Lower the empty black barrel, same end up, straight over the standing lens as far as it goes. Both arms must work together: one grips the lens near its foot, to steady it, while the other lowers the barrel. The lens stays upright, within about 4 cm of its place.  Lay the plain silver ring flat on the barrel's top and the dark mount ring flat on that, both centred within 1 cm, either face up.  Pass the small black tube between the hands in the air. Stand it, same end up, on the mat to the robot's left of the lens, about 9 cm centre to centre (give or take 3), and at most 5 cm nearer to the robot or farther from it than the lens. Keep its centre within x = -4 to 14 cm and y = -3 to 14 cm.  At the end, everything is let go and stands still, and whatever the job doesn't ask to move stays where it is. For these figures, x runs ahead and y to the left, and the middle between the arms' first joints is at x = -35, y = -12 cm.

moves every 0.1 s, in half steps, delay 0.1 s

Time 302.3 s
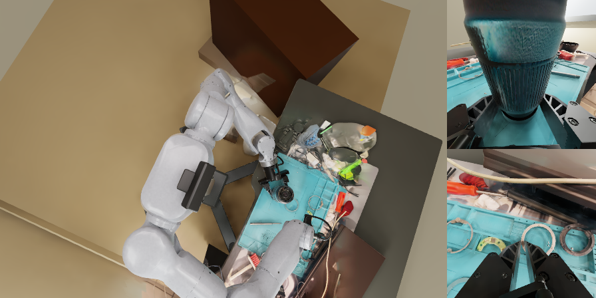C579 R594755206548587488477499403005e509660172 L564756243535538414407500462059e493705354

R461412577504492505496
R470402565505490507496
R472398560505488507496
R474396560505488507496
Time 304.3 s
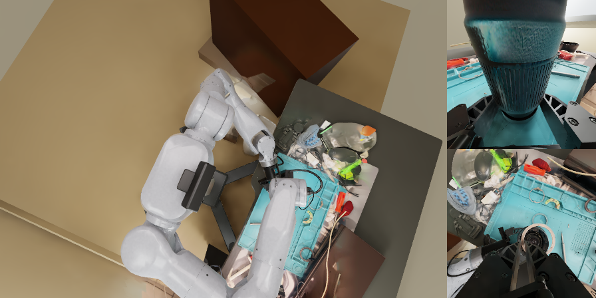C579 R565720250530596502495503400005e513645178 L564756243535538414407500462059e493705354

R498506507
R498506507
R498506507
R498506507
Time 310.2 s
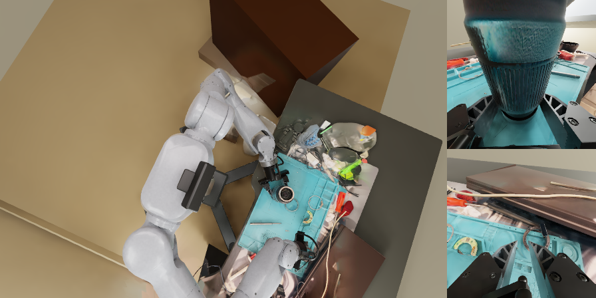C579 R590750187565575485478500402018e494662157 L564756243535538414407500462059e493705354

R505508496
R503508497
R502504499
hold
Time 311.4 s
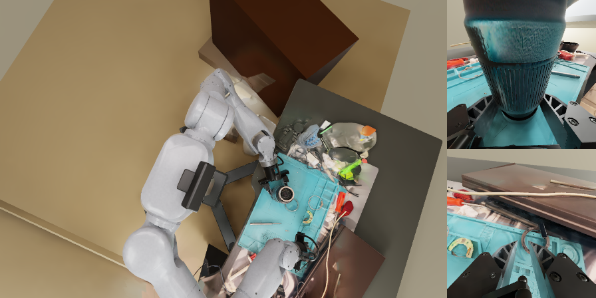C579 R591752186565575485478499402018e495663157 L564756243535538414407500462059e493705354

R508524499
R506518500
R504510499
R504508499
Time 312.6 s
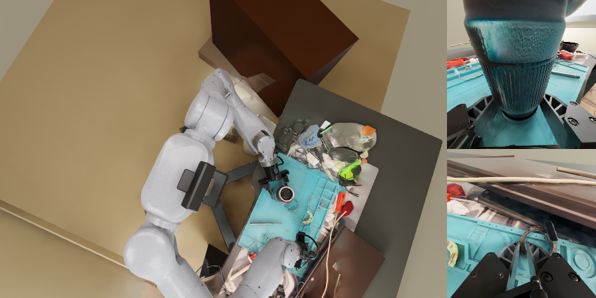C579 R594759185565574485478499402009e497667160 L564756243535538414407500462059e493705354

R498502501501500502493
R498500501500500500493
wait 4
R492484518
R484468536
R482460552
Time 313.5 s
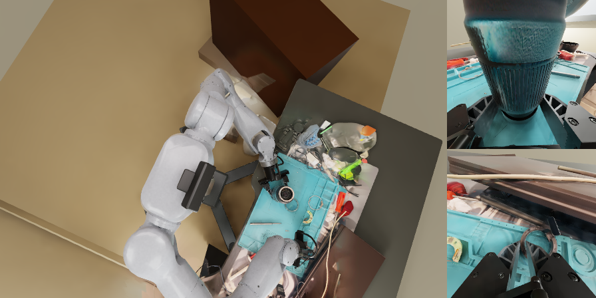C579 R592758188565575485478499402008e497666160 L564756243535538414407500462059e493705354

R482460558502500499493
R478462564
R491472542
R487456550503494501493
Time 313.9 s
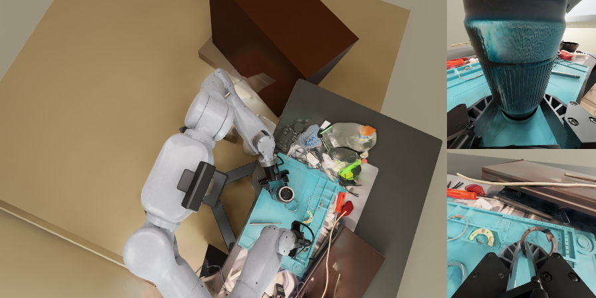C579 R587752198564575485478499402008e498663160 L564756243535538414407500462059e493705354

R478434564502492506493
R475414580502490506493
R477410578502490506493
R475410580502488506493
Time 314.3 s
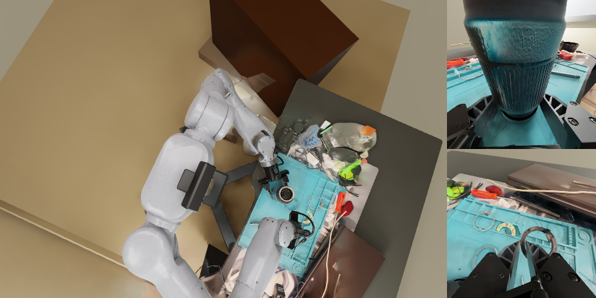C579 R581740210560579488482499402008e499658160 L564756243535538414407500462059e493705354

R477408580502488506493
R476412582502490506493
R474414583502490506493
R475438580501490504493
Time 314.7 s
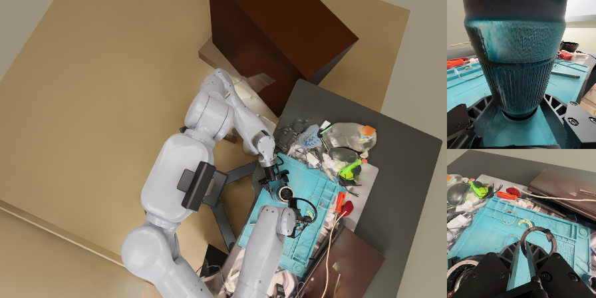C579 R575725225555583493488500401008e502650164 L564756243535538414407500462059e493705354

R478460575501492502493
R474474572501494504493
R486482546
R489490543502496499493
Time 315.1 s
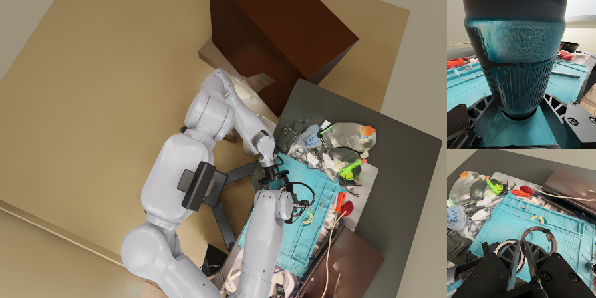C579 R569718239552585496493500400008e507647170 L564756243535538414407500462059e493705354

R485496544500496500493e519478531
R481498550e521474537
R487496539500496500493
R489498532
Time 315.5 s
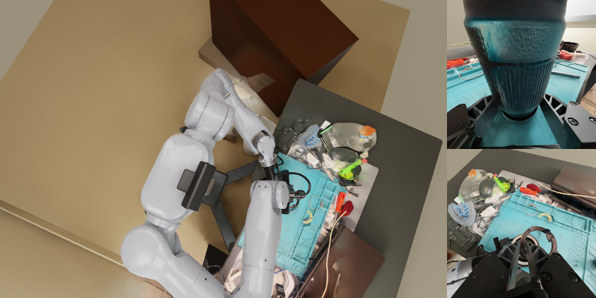C579 R566718247552586498494501400008e510644175 L564756243535538414407500462059e493705354

R495498519
R498504511e507480517
R501510508e504478516
R503508503
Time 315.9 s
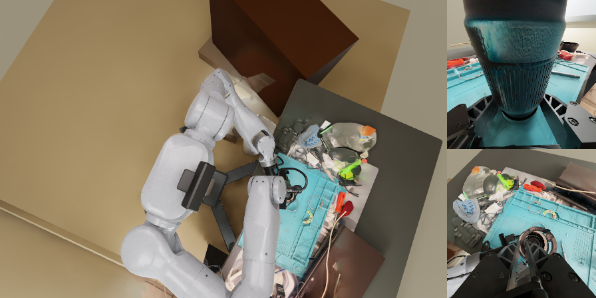C579 R564719250551586499495501400008e512643178 L564756243535538414407500462059e493705354

R501508504
R501508504
R500508506
R502508506e504490511
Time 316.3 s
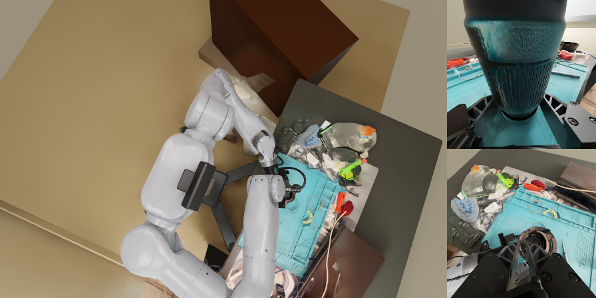C579 R564721251551586498495501400008e513642179 L564756243535538414407500462059e493705354

R502508506e504488511
hold
R503498501
R504496500
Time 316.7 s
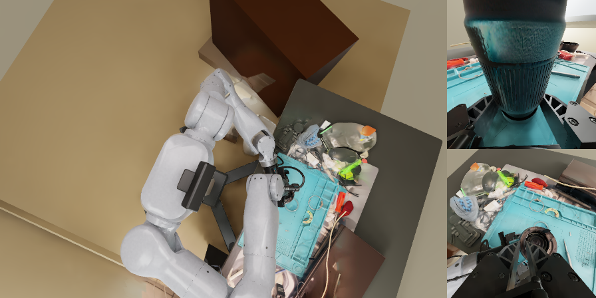C579 R564723252551586498495501400008e513641181 L564756243535538414407500462059e493705354

R503496501
R503496501
R503496501
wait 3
R502506499
R504512500
R502510499
R500506500
R500502500499498503514
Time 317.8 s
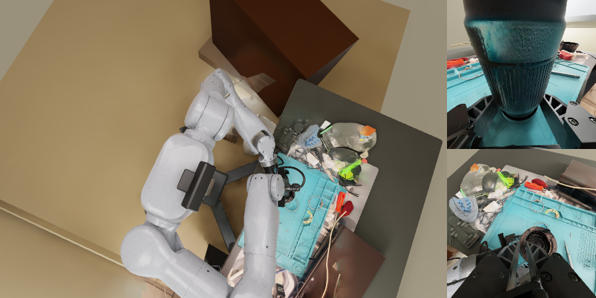C579 R565723252552586498495501400008e514641181 L564756243535538414407500462059e493705354

R500502500499498503509
R500500500500500500506
hold
hold
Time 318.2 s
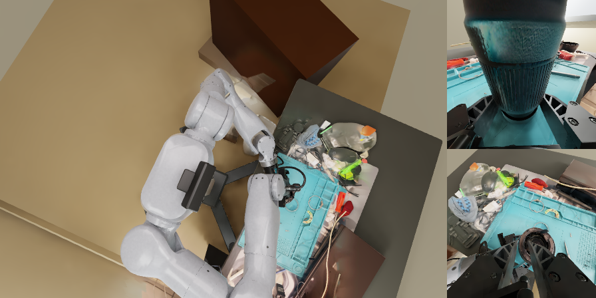C579 R565723252551586498495501400017e514641181 L564756243535538414407500462059e493705354

hold
R497472497 L500500500500500500524
R498442494 L500500500500500500524
R504440494 L500500500500500500518
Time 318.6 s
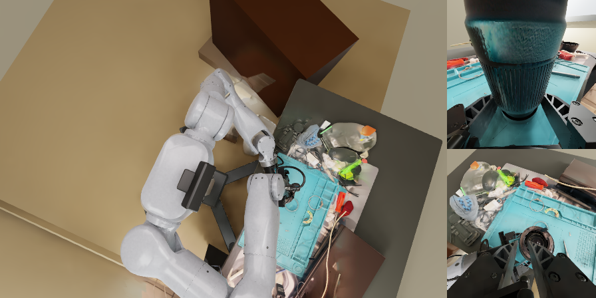C579 R564721252550586498496500400017e513640180 L564756243535538414407500462072e493705354

R500462466
R489478438
R487480421501502502500
R495488448
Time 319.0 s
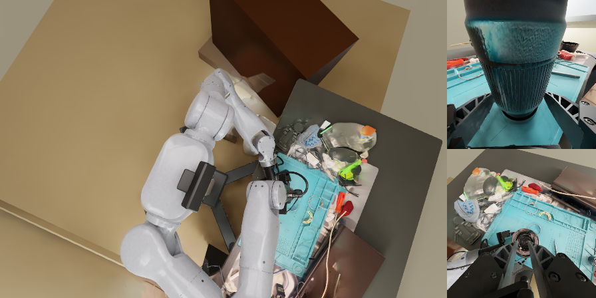C579 R562714245550586499497500400017e508636174 L564756243535538414407500462081e493704354

R495494448 L493492516
R486500437 L486486531
R486500420 L481486540
R491498443 L487492527
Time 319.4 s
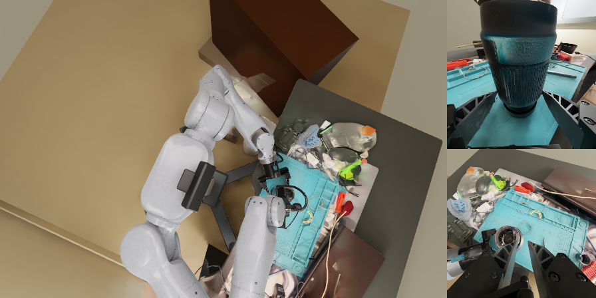C579 R560713234550587499497500400017e500635165 L563754247535537414408500462081e492702357

R492504445 L490488534
R488510436501502502500 L492478546
R484512420 L489476556
R490506446 L490486536
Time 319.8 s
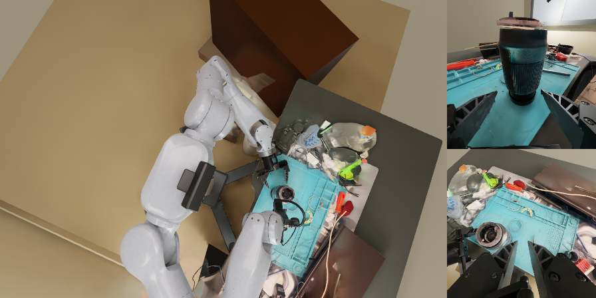C579 R558714222549587499497500400017e491636157 L562750255536537414408500461081e490695362

R491514448500504500504 L510486531503504501491
R488524440 L528478534503506501491
R483532427499502503500 L543474544504504499494
R487524451 L526486528
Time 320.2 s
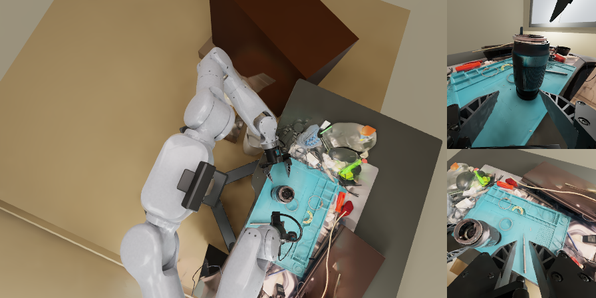C579 R556717211550587498497500400020e482638151 L565745261533538413407499464074e491689366

R489528455 L531488520502504499492
R488536447 L541482518503506501492
R483546434 L560474522504504499495
R489532455 L541482512
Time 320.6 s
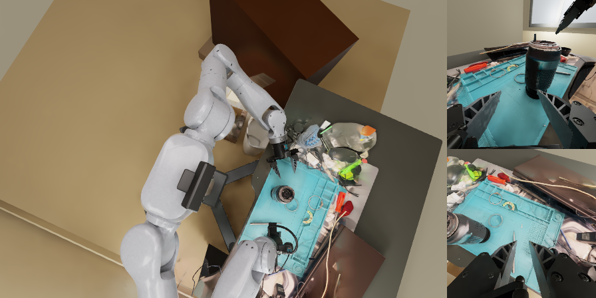C579 R554723202549587498498499400020e474642147 L572742266530539413406499467066e496687367

R488532453501504504500 L541490495502504499500
R488538447 L547490482501506502500
R485546433 L560484477502506499500
R488532453 L541488484
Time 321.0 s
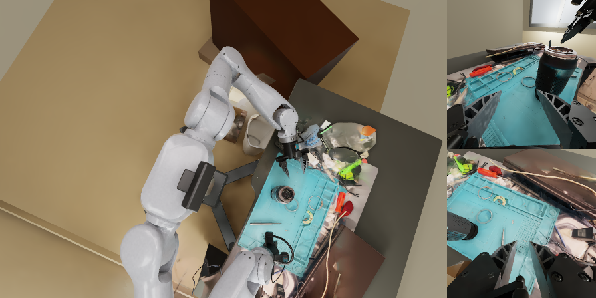C579 R552730193549587499498500400020e467645144 L581740265528540413405499470066e503688365

R488532453 L536490482501504497494
R488538447 L534496476500504500494
R484544442500504504500 L539490474500504500500
R486534454500504504500 L529492480
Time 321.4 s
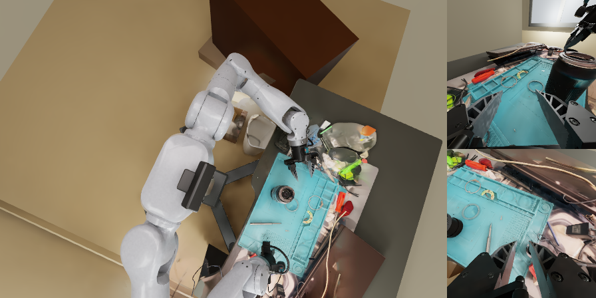C579 R550737183548588499497500400020e461648143 L588738261525541412404500472060e510692361

R491530467 L516494492
R490530474 L503500497
R489528478
R493522481
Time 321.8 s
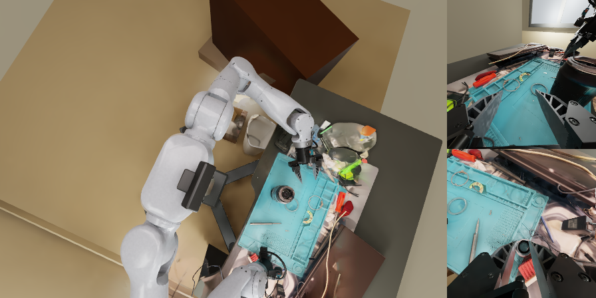C579 R549743178547588498497499400020e459650142 L591737259525541412404500473060e512693358

R493516483
R494514485
R495512487
R496510489
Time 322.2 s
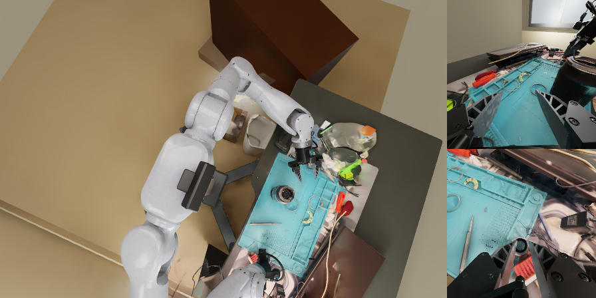C579 R548746176547588498497499400020e458651142 L591737259525541412404500473060e512693358

R496510491
R496510491
R496510489
R496508491
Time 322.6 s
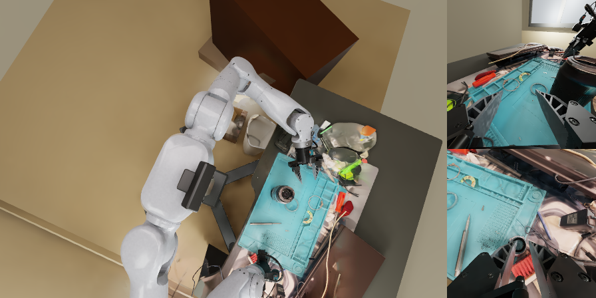C579 R547747174547588498497499400020e457651142 L591737259525541412404500473060e512693358

R498504494
R499502496
R499502496
R499502496
R499502496
R500500496
hold
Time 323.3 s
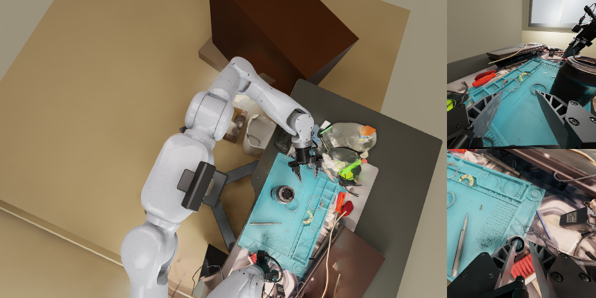C579 R547748174547588498496500400020e457652142 L591737259525541412404500473060e512693358

hold
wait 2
R499512498
R497522497
R496526500
